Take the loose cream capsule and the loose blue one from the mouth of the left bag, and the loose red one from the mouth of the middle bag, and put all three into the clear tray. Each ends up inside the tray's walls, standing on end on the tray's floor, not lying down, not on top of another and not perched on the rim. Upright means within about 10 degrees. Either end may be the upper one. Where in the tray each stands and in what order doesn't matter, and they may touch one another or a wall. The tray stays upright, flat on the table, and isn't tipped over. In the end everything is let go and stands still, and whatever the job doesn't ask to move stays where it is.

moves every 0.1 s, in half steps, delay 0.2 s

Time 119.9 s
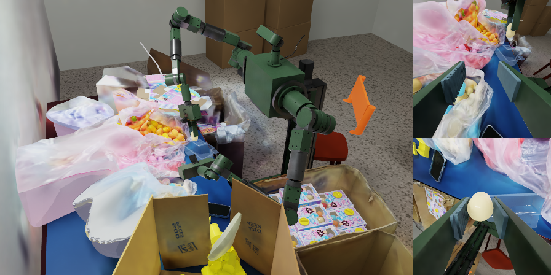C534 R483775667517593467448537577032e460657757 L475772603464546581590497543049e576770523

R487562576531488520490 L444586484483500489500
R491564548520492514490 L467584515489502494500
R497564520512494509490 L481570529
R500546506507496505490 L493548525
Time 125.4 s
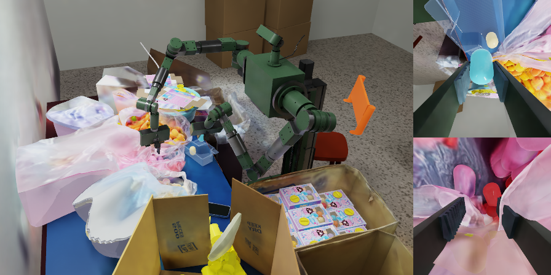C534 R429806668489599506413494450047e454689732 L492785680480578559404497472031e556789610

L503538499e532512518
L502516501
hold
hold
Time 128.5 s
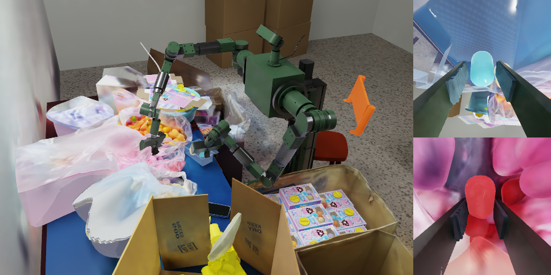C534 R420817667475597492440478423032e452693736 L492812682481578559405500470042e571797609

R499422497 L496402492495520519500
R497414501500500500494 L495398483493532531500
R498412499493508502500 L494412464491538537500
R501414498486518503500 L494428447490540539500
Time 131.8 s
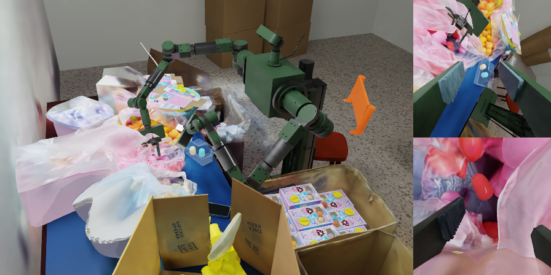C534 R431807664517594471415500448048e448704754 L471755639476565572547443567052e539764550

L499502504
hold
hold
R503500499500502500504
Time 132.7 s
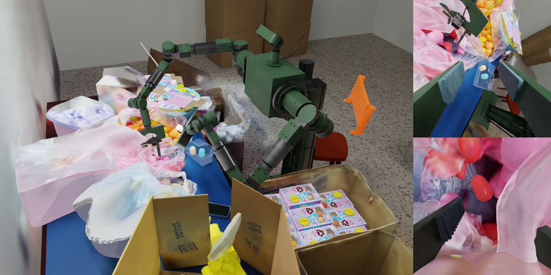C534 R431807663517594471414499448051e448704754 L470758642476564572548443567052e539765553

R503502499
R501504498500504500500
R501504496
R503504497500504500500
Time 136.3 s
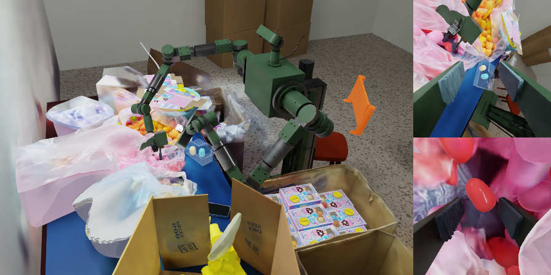C534 R433815660515594468409500458051e448708752 L470758642476564572548443567052e539765553

R501504498
R501504498
R503504499
R501506498
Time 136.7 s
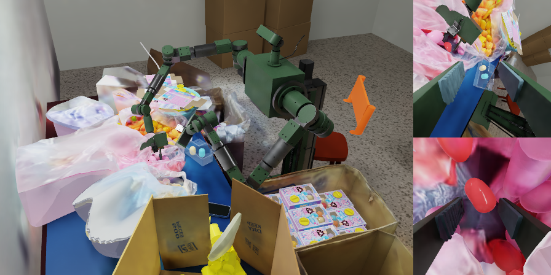C534 R433816660515594468409500458051e448708752 L470758642476564572548443567052e539765553

R501506498
R501504498
R501504498
R503504499
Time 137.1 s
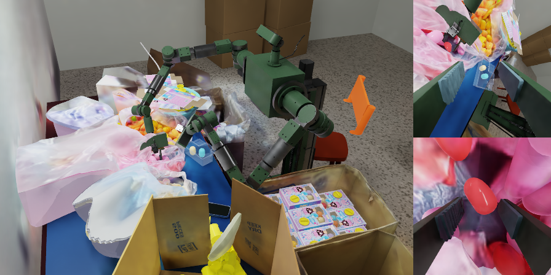C534 R433817659515594468409500458051e448709751 L470758642476564572548443567052e539765553

R501504498
R501504498
R503504499
R501502498500502500470
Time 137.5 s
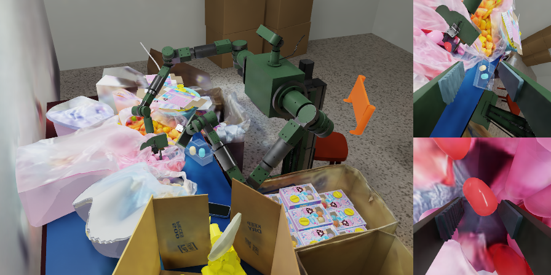C534 R433817659515594468409500458051e448709751 L470758642476564572548443567052e539765553

R500500500500502500470
R500500500500500500484
R500500500500500500490
R500500500500500500490
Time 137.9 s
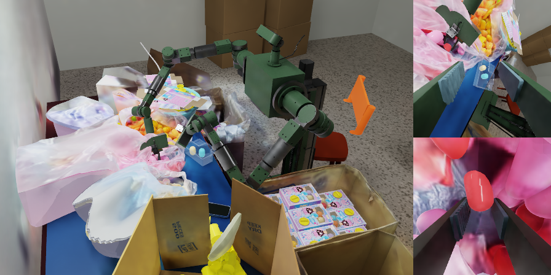C534 R433818659514594468409500459032e448710751 L470758642476564572548443567052e539765553

R500500500499500502490
hold
hold
hold
hold
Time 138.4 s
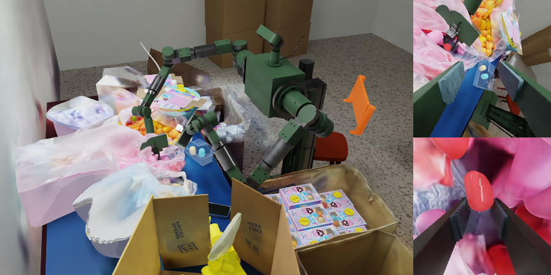C534 R433818659514594468409499459032e448710751 L470758642476564572548443567052e539765553

R495498507
R490498516
R487500519
R487500519
R491500512
R495500507
R499500502500500500514
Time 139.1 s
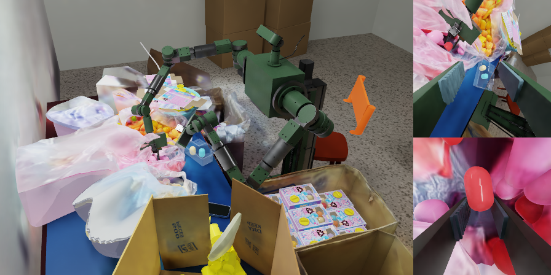C534 R432818662514594468409499458032e448709753 L470758642476564572548443567052e539765553

R500500500500500500511
hold
hold
hold
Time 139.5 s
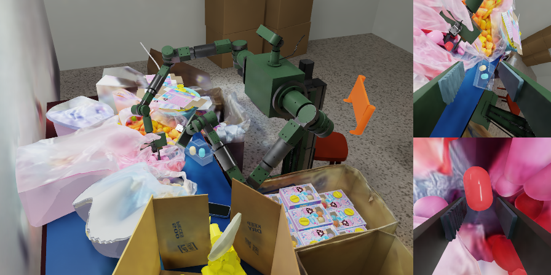C534 R431818662514594468409499458044e448709753 L470758642476564572548443567052e539765553

hold
R504500495504488501500
R506500489508474503500
R506500489506478502500
R508500490504486501500
R504502495502492501478
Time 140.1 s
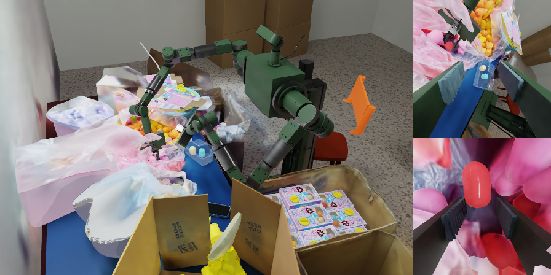C534 R430818663515595472413499450043e448710751 L470758642476564572548443567052e539765553

R501502498500498500478
R500500500500500500490
R500500500500500500490
R500500500500500500490
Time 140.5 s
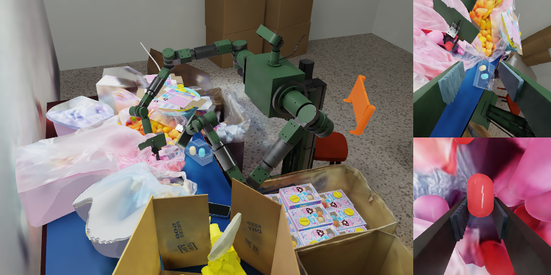C534 R432818661517595474417499444032e449710747 L470758642476564572548443567052e539765553

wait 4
R499492502
R499484502
R501462504
R499444508
R496430511
R497422514
R496420511494510504490
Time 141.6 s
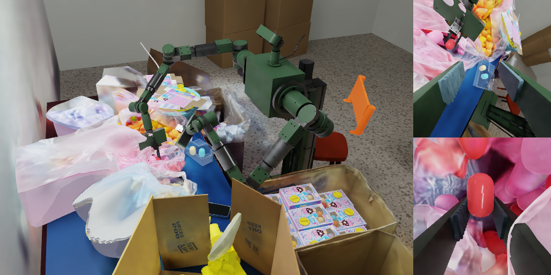C534 R433810662517595475417500444032e448704750 L470758642476564572548443567052e539765553

R497422509486518508490
R500426511479524510490
R505430510477530511490
R514438509474532512490
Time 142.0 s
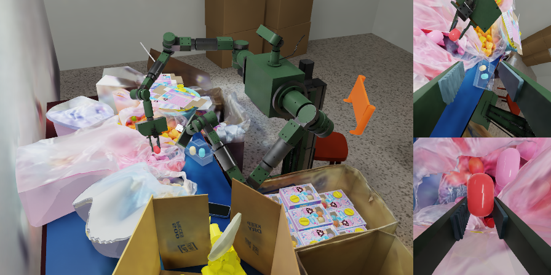C534 R433794664512594467412494452032e448692760 L470758642476564572548443567052e539765553

R521442508472530511490
R531454509469530510490
R537462505467530509490
R539480497473524505490
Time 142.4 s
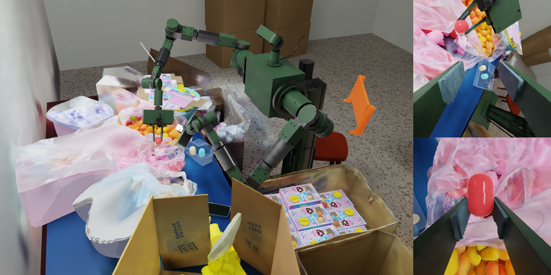C534 R436783665497587451405482474032e451680773 L470758642476564572548443567052e539765553

R528486500483514506490
R538486501478514509490e617364257
R549490501469524510490e602424256
R523482500458544516490e568484297
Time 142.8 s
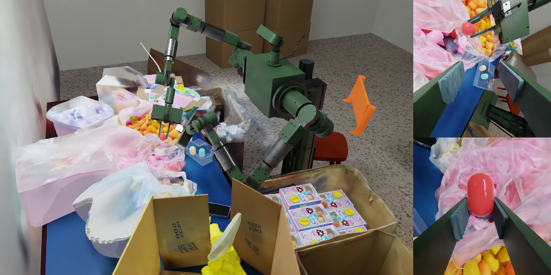C534 R443778665484576437403477497032e459657763 L470758642476564572548443567052e539765553

R503482510454552521490e524540360
R514490514455548518490e478588413
R544502501461534507490e452616457
R558504487464524500490
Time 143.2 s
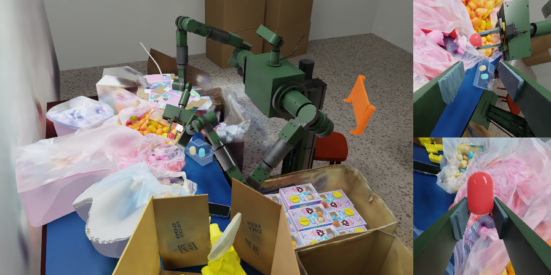C534 R455775663467554422406476523031e469655731 L470758642476564572548443567052e539765553

R555498471465518498490
R547498460467516498490e461630496
R537496456477510498490e469602510
R523496460484508496490
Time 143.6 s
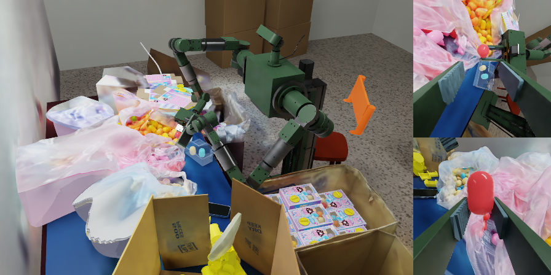C534 R465774659452531418412483545031e460678724 L470758642476564572548443567052e539765553

R513496471492504499490
R509498482e485530524
R505500491e483522530
hold
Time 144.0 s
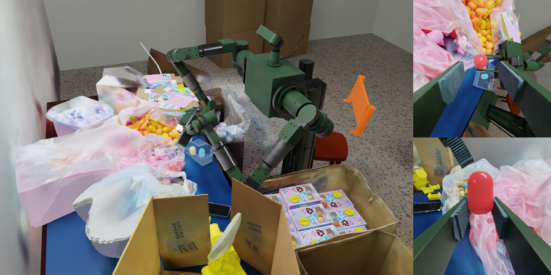C534 R469773652449523417414488550031e457691724 L470758642476564572548443567052e539765553

hold
hold
hold
L494506504
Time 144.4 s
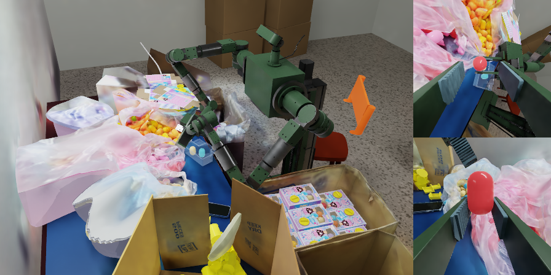C534 R470773652449523417414488550031e455694728 L470758642476564572548443567052e539765553

L490514509
L489528524499502497500
L491542535
L496540535
L500534530
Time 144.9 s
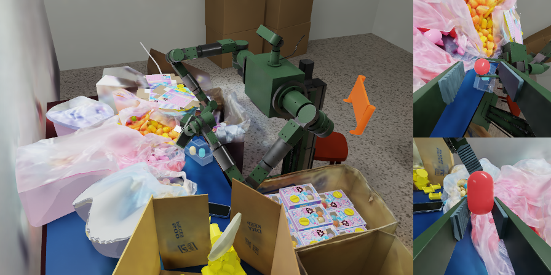C534 R470773652449523417414488550031e455694728 L468762646476565572547443567052e539767555

L501522522
L502514513
L502508507499500497468
L501504504499500497468
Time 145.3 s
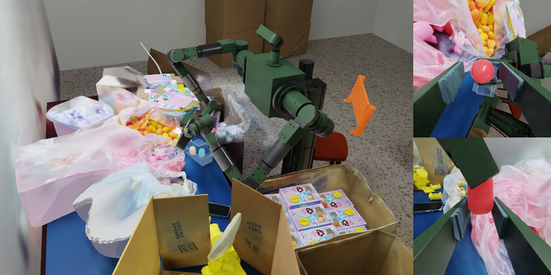C534 R470773652449523417414488550031e455694728 L468768651477565572547442567052e539770559

L499502502500500500483
L500502500500500500489
L500500500500500500489
L500500500500500500489
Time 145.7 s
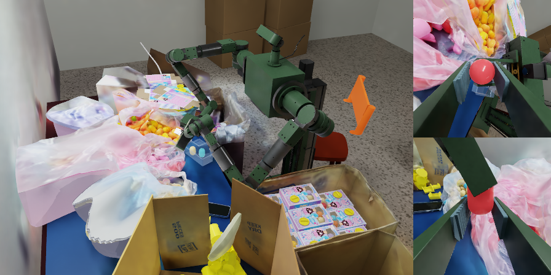C534 R469774652449524418414489550031e455694728 L468769652478565572547442567032e539770560

R501500503500500500520
R501498503500500500520
R509496512500500500510e483520534 L504490489
R513494522e479530546 L506480479
R526490552503494497500 L527472472492506505490
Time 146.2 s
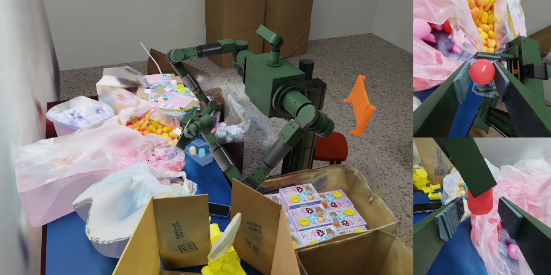C534 R470773652449523417414488550051e455694729 L468770652478566572547442567032e539770559

R542482571508486496500 L544466467486510510490
R546496585515470493500 L559504513473516516490
R543506592521456490500e492398597 L567546561465522521490
R530522592522450491500e505384602 L568560582460526522490
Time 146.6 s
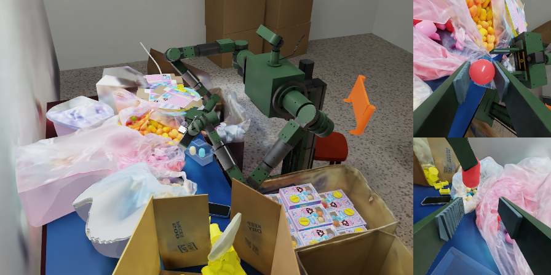C534 R478772663458528414409489541051e452693738 L475766647478571567552450569032e538767556

R521534589522446491500 L560562580457526525490e481520593
R514544584522448493500 L557568576461526524490e495538607
R513550581522450493500 L555570578467522520490
R510546572517460494500 L539576550476516514490
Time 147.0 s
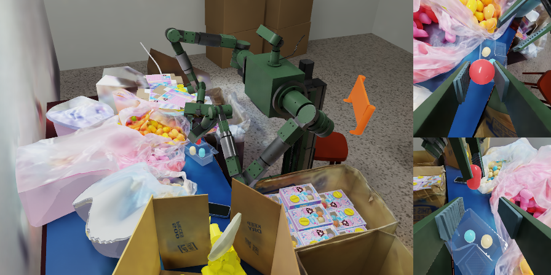C534 R486777682494544411400494503051e453672754 L488778662475584548571482568032e535769568

R509540563514470497500 L523576530484510509490e582588600
R510528542507482498500e496504505 L511558510493504502490e571568567
R506518525504492499500e495508513 L508536507
R502508511 L502518501
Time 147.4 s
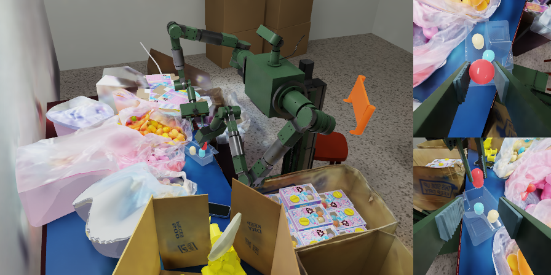C534 R487786696519554418403499477051e455666755 L495793671471589536579501561032e544782587

R501502504 L499504502e512510513
L500500500e510508514
hold
hold
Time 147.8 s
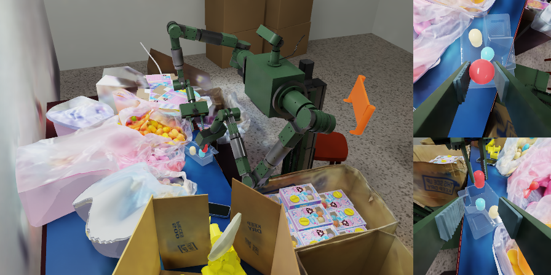C534 R488787698520555419403499475051e455666757 L495796671471589537580501561032e549786591

hold
R496488499 L501510503
R492474499 L501522504501498498490
R475452497507494505500 L501544504502498494490e544530531
R460434492516488510500 L501562504502498490490e558536538
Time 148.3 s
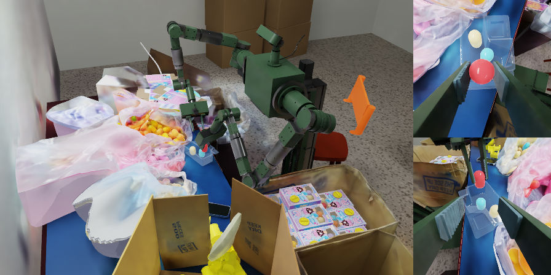C534 R487787698521555419403500476051e457664755 L495797672471588537579500561032e550787592

R433452469527480520500 L505560504501498492490
R416478450535476526500e601420375 L502548501
R414498443540472525500e599456364 L500532500e539520521
R418508444542470526500 L503522499e539518533
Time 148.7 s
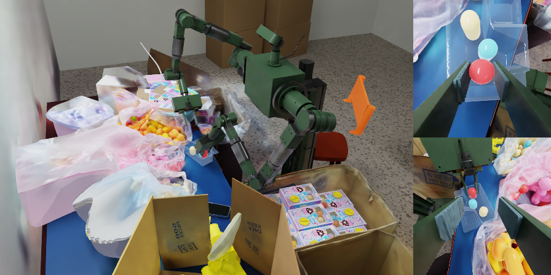C534 R479777696523565428405498469051e468647744 L495807673475589537579496562032e557791596

R423518444544468527500 L503512503503498499514
R424522445545468527500e573532382 L501506503500500500510
R424534447544470527500e550550405
R423540444540472525500 Le518506526
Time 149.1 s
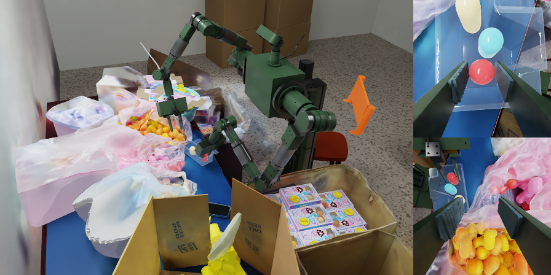C534 R458778683519590460416494446051e489644712 L495813672475589537578496562041e564795600

R439568456534476519500 Le521508529
R452588463524480515500
R480590484514490507500
R497580497
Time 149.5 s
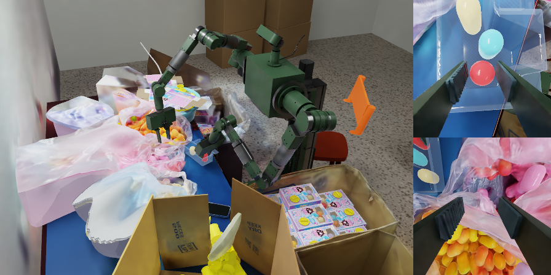C534 R444787673508599486427496432051e493654699 L495812672474589537579497562042e565795602

R501558503e461532513 Le516504521
R502536501e465518519 Le515504523
R500514500
R500504500
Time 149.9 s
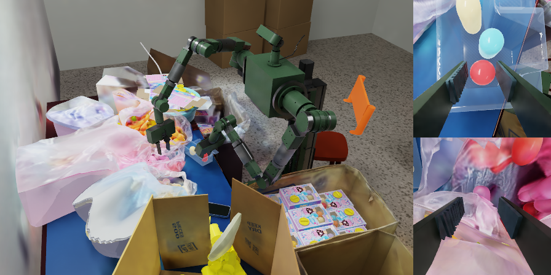C534 R443805672507600493429500429051e485666698 L495813672475589537579497562042e566795604

hold
hold
hold
hold
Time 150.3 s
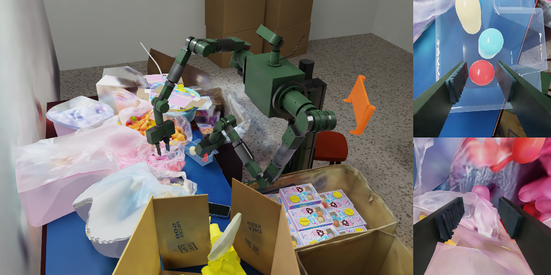C534 R442805672506600493430500429051e483666700 L495813672475589537579497562042e567796605

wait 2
R499508502 L500488500
R499516504500498500500 L500476500
R499532502500492500500 L500444500
R503546499500488500500e469532514 L500420500
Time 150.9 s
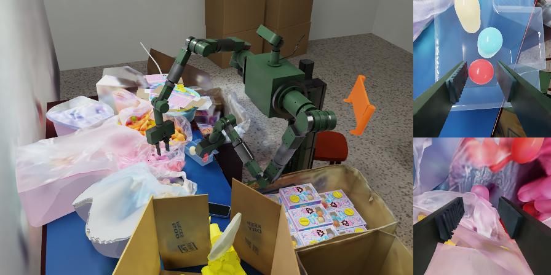C534 R442806671506600493430499429051e482667700 L495812672475590537579496561042e566795606

R505544498500494500500e469532516 L499400497502500501518
R503536497 L503390492502500501518
R503526499 L515422476502500501507
R502516501 L528460459e473494456
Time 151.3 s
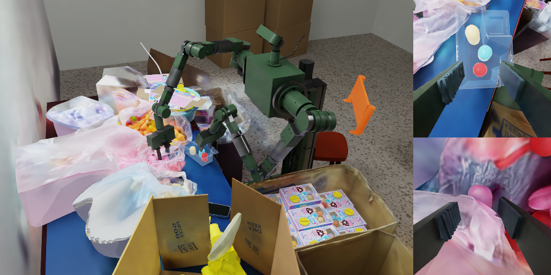C534 R442814671506600493433499426051e478672702 L496795671476590537579496562057e560791610

R500508500501500498476 L525490462e480500437
R500506500500500500476e483504517 L513500471
R501504498500500500489e486500516 L505502487
R500500500498498499492 Le495498490
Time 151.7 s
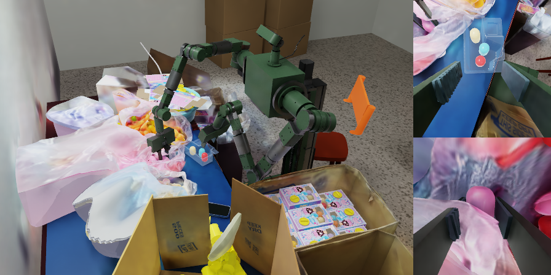C534 R442817671506600493433499426037e477675702 L500787665475589538578495562061e555789606

R500500500500498500492
R499500502500500500492
hold
hold
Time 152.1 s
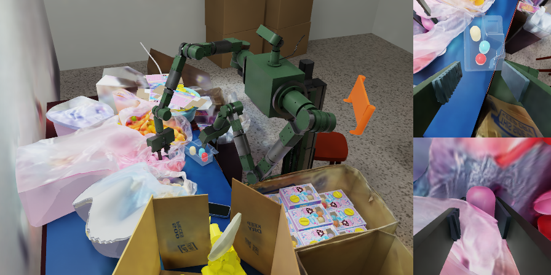C534 R442817671506600493433499425036e475675703 L500787664475589538578495562061e554789604

R497498497500506500490
R494494493500514500490
R488494487500530500490
R483496481500542500490
R484500479500542500490e499508497
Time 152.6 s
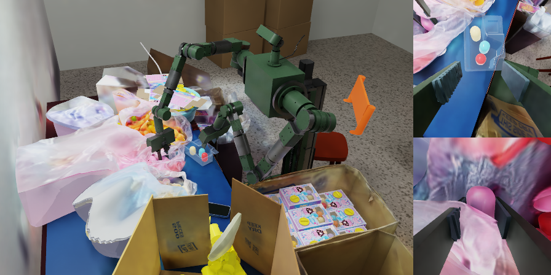C534 R441816670506599492427499432036e475675703 L500787664475589538578495562061e554789604

R483502481500540500490e496510501
R488504487500526500490
R494506493500512500490
R498504499500506500514
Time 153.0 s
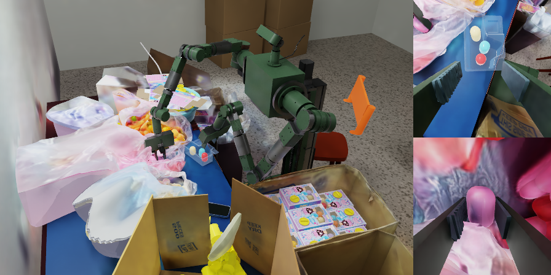C534 R439816666504599490411499454036e476676702 L500787664475589538578495562061e554789604

R500502500500502500510
Re489500513
Re488500515
hold
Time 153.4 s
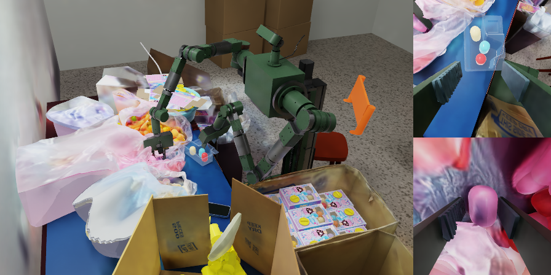C534 R437817665503599490408499460047e475677702 L500787664475589538578495562061e554789604

hold
hold
hold
R499486502
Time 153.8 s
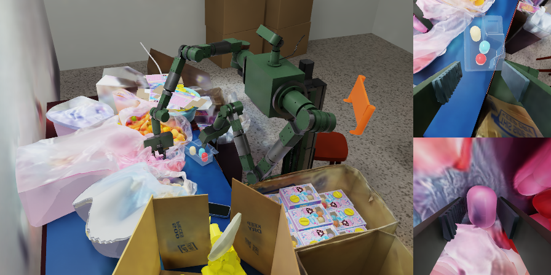C534 R437817666503599490408499460046e474677703 L500787664475589538578495562061e554789604

R499470502
R496434505
R493404508
R498380510499500502510
